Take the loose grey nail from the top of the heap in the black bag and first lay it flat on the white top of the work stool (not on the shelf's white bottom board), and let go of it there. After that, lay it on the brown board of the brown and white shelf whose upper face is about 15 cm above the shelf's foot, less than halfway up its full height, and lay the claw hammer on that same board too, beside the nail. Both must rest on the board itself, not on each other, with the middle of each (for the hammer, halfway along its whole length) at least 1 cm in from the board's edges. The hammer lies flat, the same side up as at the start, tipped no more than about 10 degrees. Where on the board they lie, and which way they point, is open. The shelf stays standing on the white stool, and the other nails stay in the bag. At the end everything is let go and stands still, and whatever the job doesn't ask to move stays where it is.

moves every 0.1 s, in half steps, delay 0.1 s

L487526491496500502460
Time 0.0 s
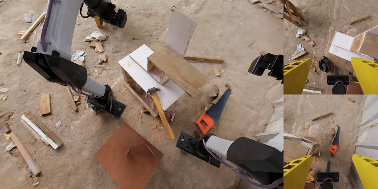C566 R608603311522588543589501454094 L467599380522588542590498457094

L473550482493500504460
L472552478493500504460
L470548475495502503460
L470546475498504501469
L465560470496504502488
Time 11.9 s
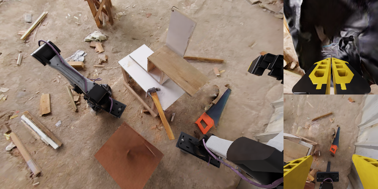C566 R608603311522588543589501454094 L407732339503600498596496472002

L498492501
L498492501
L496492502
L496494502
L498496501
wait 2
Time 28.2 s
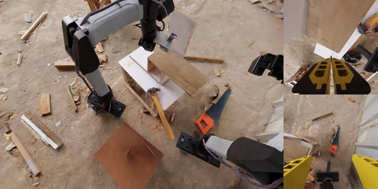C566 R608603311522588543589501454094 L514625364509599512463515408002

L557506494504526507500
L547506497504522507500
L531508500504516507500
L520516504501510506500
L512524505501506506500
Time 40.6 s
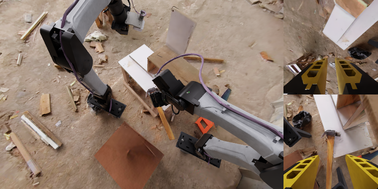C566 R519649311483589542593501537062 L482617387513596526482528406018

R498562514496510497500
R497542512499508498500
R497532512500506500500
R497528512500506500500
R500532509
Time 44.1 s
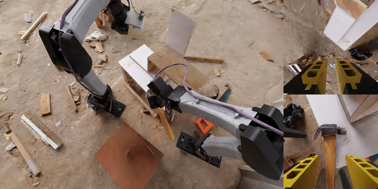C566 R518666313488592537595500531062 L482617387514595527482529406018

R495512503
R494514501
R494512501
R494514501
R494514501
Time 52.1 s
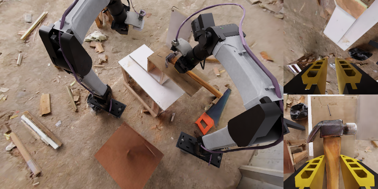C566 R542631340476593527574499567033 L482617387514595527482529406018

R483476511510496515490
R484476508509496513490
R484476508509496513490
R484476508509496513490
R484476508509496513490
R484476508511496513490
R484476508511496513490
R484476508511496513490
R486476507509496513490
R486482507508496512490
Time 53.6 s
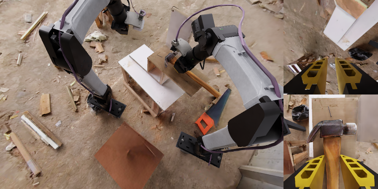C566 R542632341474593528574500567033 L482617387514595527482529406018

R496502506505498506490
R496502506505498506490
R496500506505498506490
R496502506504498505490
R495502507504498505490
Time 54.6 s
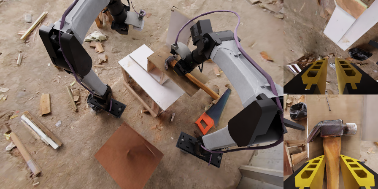C566 R543637340474593527574501567033 L482617387514595527482529406018

R500500500500500500490
R500500500
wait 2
R503500501500500500524
R503500501500500500524
R502500499500500500521
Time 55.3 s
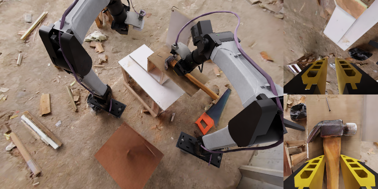C566 R543637341474592528574501567055 L482617387514595527482529406018

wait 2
R500502496
R503478492
R507454488499500503500
R518422473503504505500
R526406458505508506500
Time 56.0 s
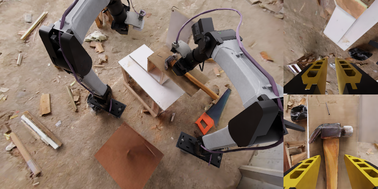C566 R543633342474592530575500567055 L482617387514595527482529406018

R536406427507516510500
R538408408511522514500
R534428410508522516500
R528456420503522516500
R510490448493514512500
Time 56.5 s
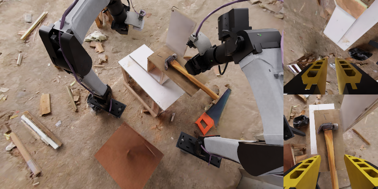C566 R551615332474586544581495558055 L482617387514595527482529406018

R500512469489508510500
R493516481488504508500
R495514485490502507500
R495512485492502506500
R496512487492502506500
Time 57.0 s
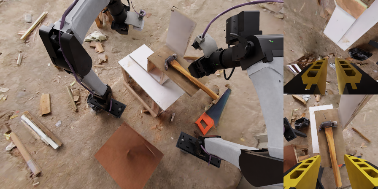C566 R552613328473585545584497555055 L482617387514595527482529406018

R496512487492502506500
R496510487492502506500
R496510487492502506500
R496510487492502506500
R496510487492502506500
R496510487492502506500
R497510488493500504500
R497506490
R497502495
hold
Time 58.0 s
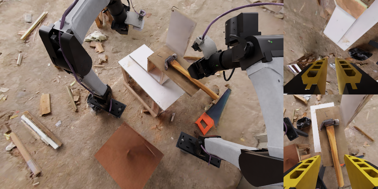C566 R552614327472586543584501554055 L482617387514595527482529406018

hold
hold
hold
hold
hold
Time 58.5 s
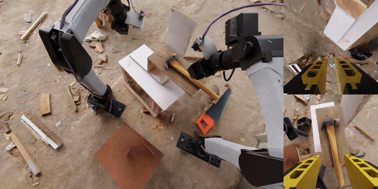C566 R552615327472586542584501554055 L482617387514595527482529406018

hold
hold
hold
hold
hold
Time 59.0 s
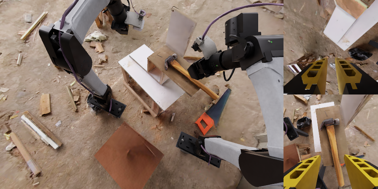C566 R552615327472586542584501554055 L482617387514595527482529406018

hold
hold
hold
hold
hold
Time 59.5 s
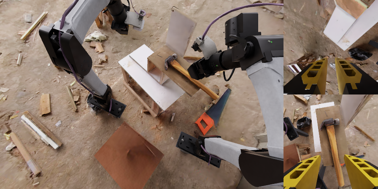C566 R552615327472586542584501554055 L482617387514595527482529406018

done
